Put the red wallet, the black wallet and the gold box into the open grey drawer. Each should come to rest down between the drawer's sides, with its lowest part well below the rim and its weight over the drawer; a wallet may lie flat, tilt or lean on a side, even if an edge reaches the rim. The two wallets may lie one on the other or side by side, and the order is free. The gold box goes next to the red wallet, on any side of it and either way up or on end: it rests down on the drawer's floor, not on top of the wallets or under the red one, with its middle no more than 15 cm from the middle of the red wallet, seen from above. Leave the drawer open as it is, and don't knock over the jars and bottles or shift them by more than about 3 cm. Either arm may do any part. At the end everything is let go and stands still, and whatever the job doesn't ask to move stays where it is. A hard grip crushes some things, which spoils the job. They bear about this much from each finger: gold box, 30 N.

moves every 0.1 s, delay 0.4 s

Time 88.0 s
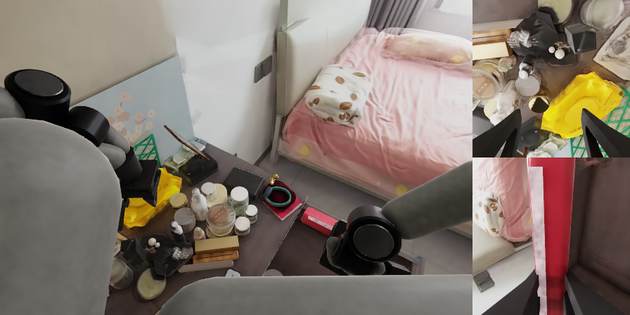C546 R564633314540568561462573443018e595526290 L451605320499600500400499499054e410519258

hold
hold
hold
hold
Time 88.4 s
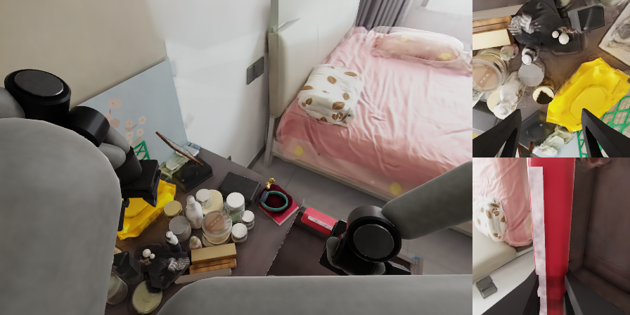C546 R563635317539568562464573442018e595528294 L450607321499600500400499497054e410521257

hold
R500513500502500499490
R499527499504500498490
R499547499506500497490
R497558497506500496490e493567506
R497559497505500497490e494567499
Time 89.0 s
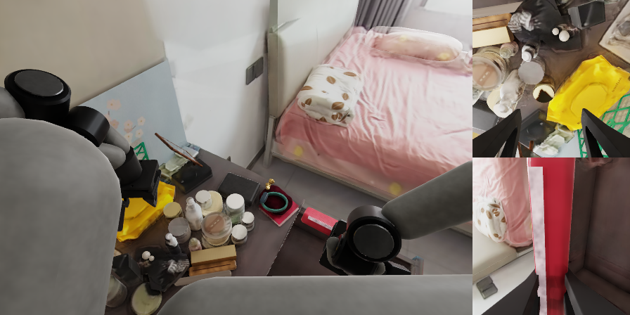C546 R563638317540567563464574443018e594535295 L450607320499600500400499497054e410521257

R497556497503500498490
R500544500
R497534505
R496523505
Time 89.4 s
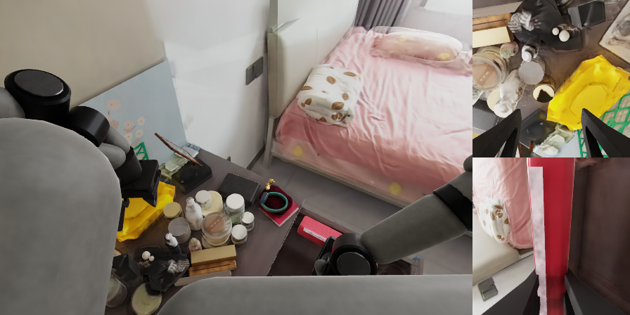C546 R563660316543561567467580449018e591552297 L450607320499600500400499497054e410521257

R497515506e499515494
R497507503e502509495
R500502502
R505500500
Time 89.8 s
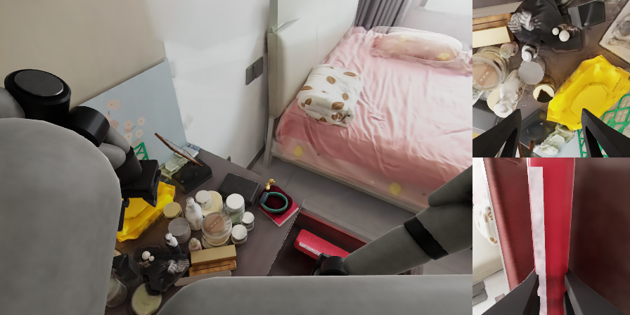C546 R564672317543559568468581450018e588564295 L450607320499600500400499497054e410521257

R505500500
R504500500
R504500501
R503499501
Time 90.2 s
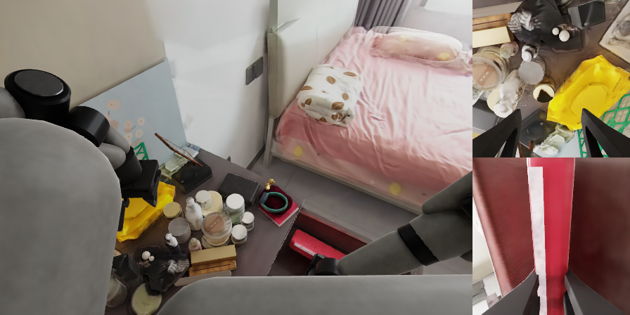C546 R562674317542560568467580451018e588567294 L450607320499600500400499497054e410521257

hold
hold
R501501500
R501503500
R500504500
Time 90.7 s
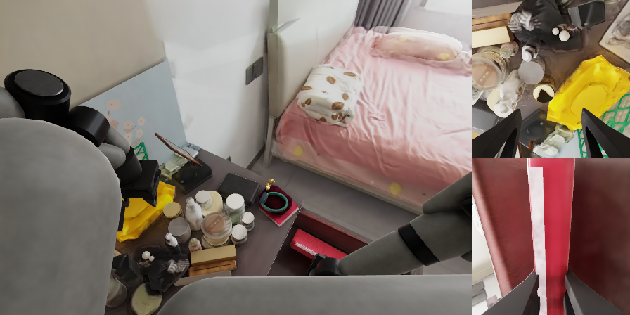C546 R563674318543559568467581451018e588567294 L450607320499600500400499497054e410521257

R497503500
R497503500
R496503501
R495504501
R495503502
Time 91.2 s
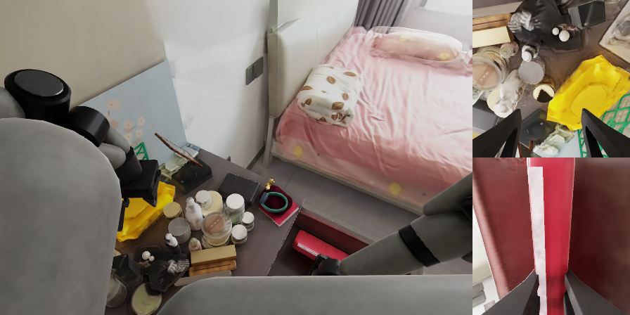C546 R565675317544559568468581451018e588568294 L450607320499600500400499497054e410521257

R495503502
R500500500500500500490
R500500500
hold
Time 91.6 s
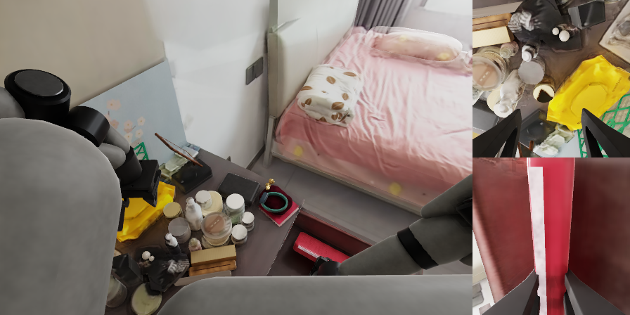C546 R565677317544559568469581450018e588569294 L450607320499600500400499497054e410521257

R498500501
R498500501500500500540 L505501499500495499484
R499499501500500500540 L509503498500489499484
R499499500500500501536 L516506494499482499491
R498499500500500501516 L517507493498478500500
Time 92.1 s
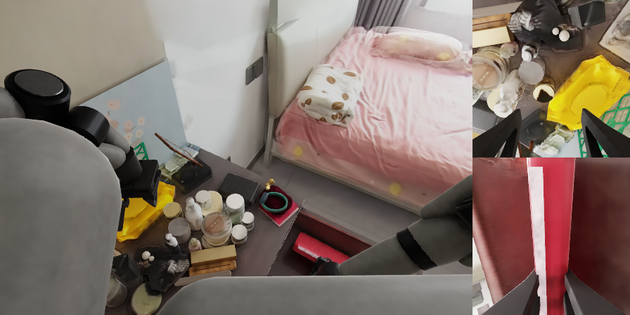C546 R565677317544558568469581450020e587569294 L450607320499600500400499496051e410521257

R494498494 L518507492498476500500
R491498489 L519506493498476499500
R486492479499501501500 L519507492497476499500
R481488471 L519508492497476499500
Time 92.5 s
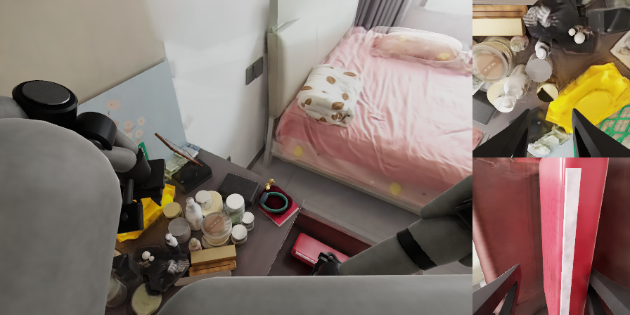C546 R565677317544558568469581450059e587570294 L456610320502600501403502474037e410521256

R491468478495505504500e519482495 L520509491497477499500
R504451487493509505500e530460496 L523508491498477498500
R520439499494512505500 L523505495499477499500
R525438504495512505500 L522500502501478500500
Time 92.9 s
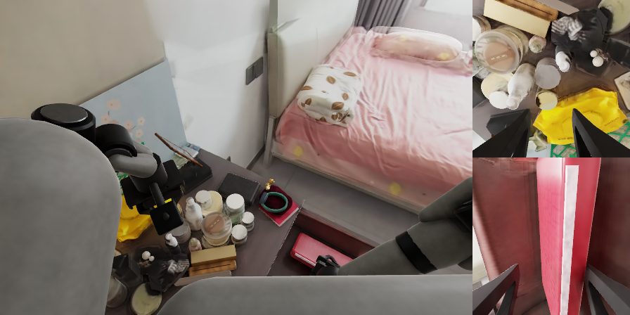C546 R559674310543561567467580449059e591566293 L464614318503600500421502438037e410523256

R537450492495512504500 L524502500501478499500
R547461486496513503500 L525503498500477498500
R558477477497513502500 L526503498500477498500
R558485474498512502500 L526503498500478498500
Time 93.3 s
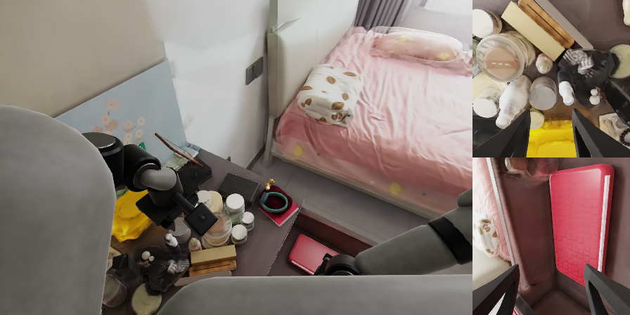C546 R564653307546570555453571448059e600551288 L471618315504600498447501415037e411528260

R558489476500511501500 L527505496500478498500
R557490476500511501500e518472449 L526507496500477497500
R556490476500511501500e515475448 L527515494499478497500
R558491472499512501500 L526522493498478497500
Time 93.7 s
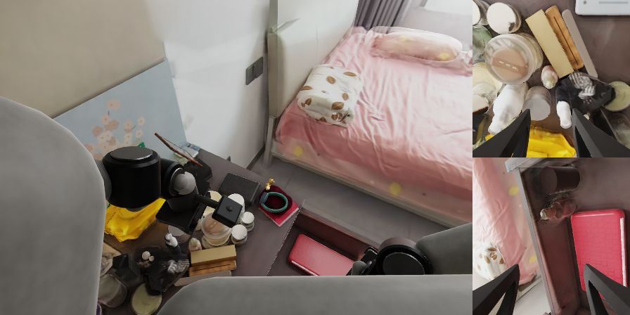C546 R586645298551574543443567453059e610534275 L479621315505600500480501402037e414536268

R557492467498512501500 L522532493498483497500
R559491472499512500500 L515541493498489498500e514544505
R554490480500510500500 L506540495498495499500e510525502
R545492482500509500500 L502531499
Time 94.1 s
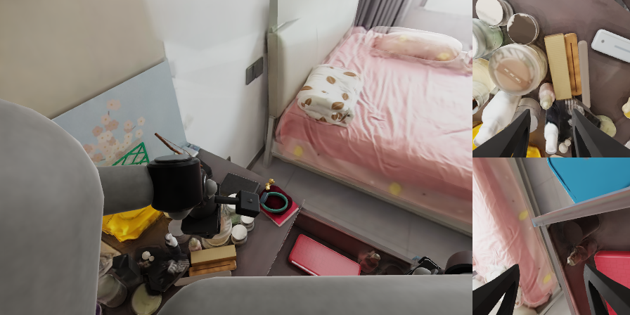C546 R607643289555576535435565461059e615524259 L488627314507600503511502401037e418550275

R531494486500506500500 L502520500
R522495491500504500500 L501515498
R510496496 L501507498
R504497498 L500503499e502497503
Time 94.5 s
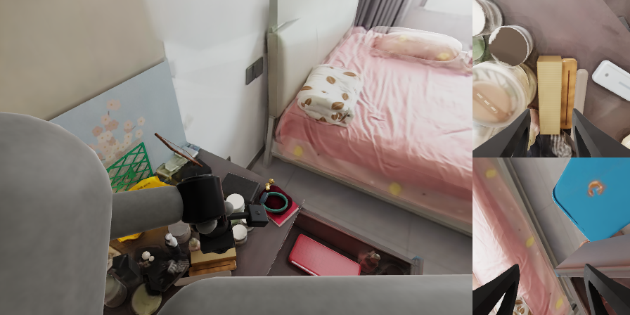C546 R624641282558577527430564468059e615518249 L490640313508600502518500402037e421562277

R501498500 Le501496503
R501498500
R501498500
R501498500
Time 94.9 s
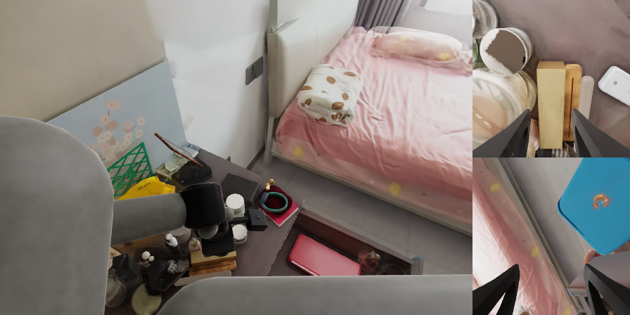C546 R630640279559577525429564470059e615516246 L490644313508600502518500402037e422564277

hold
hold
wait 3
L501501500
L501503501
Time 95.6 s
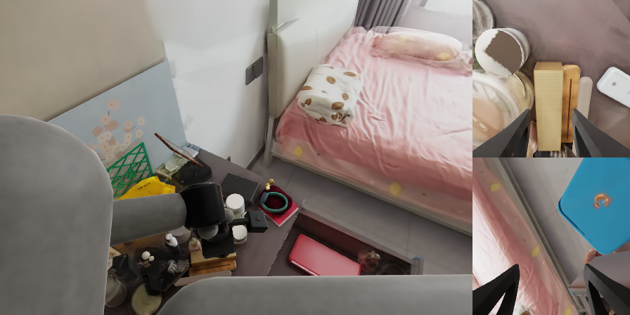C546 R630640279559577525429564470059e615516245 L490644312508600501518500402037e422564277

L502504502500500501500
L501503501
L501502501e503495506
L499503501e502494506
L499503502
L501503502
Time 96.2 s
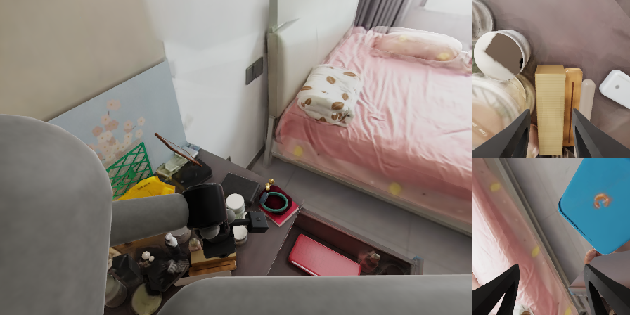C546 R630640279559577525429564470059e615516245 L491646313508600501517499402037e423564278

L501504500
L501503499
L501504499
L500505500e503496505
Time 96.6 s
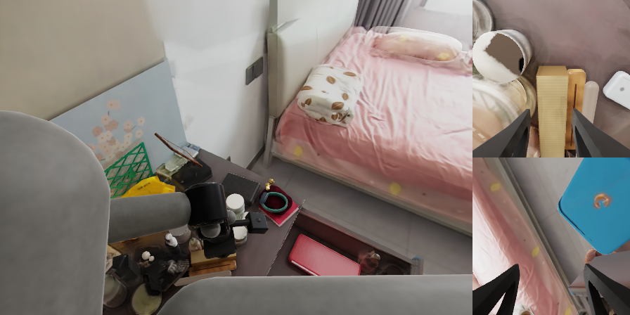C546 R630640279559577525429564470059e615516245 L491647313507600501518500402037e423564280

L500505500e503495505
L499503500
L500502504
L500504501
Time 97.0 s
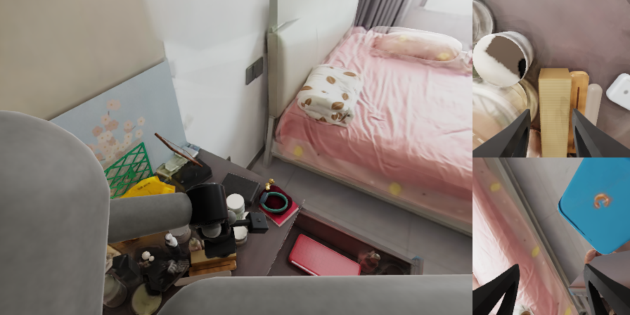C546 R630640279559577525429564470059e615516245 L491649313507600502518500402037e424564280

L500504500
L501504500
L500505500
L500506499
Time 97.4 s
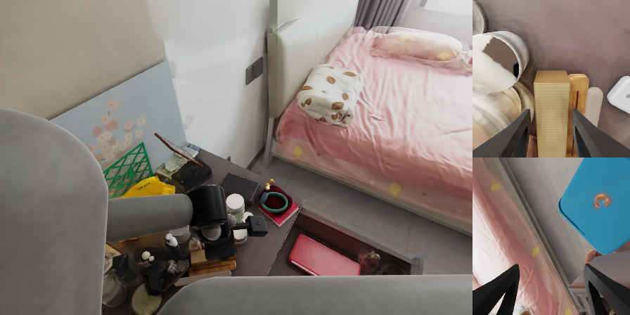C546 R630640279559577525429564470059e615516245 L491651314507600501518500402037e425564281

L500506499
L500505499
L500503499e502498503
L500501499e502497503
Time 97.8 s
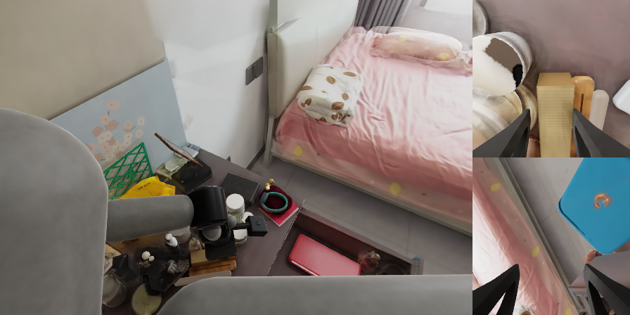C546 R630640279559577525429564470059e615516245 L491652314507600502518500402037e425564281

hold
L501498502
hold
L500499500500500500495
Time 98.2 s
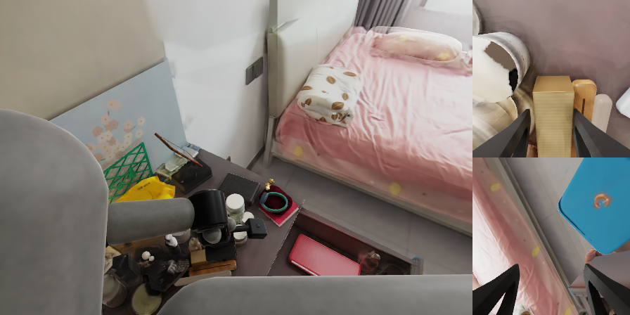C546 R630640279559577525429564470059e615516245 L491655313507600501518500402037e425565281

L500498501500500500495
L500499500500500500492
L500499500499500500492
L500499500500500500492
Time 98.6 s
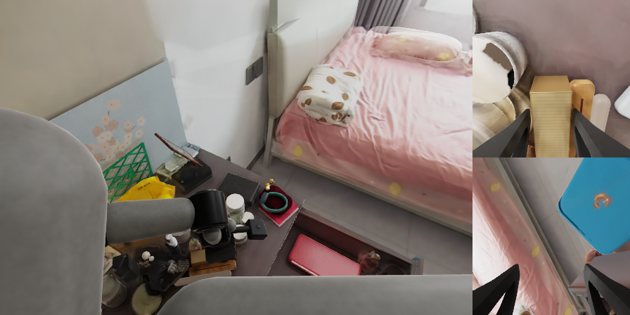C546 R630640279559577525429564470059e615516245 L491654313507600502518500402037e425564281

L500499500500500500492
L500499499500500500492
L500499500500500500492
L500499500500500500495
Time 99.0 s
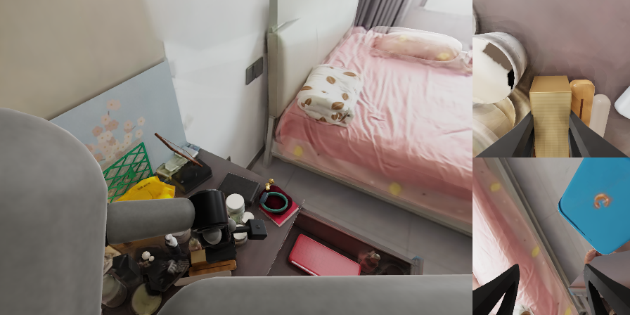C546 R630640279559577525429564470059e615516245 L491654313507600502518500402025e425565281

L500499499500500500495
L500499500500500500506
hold
hold
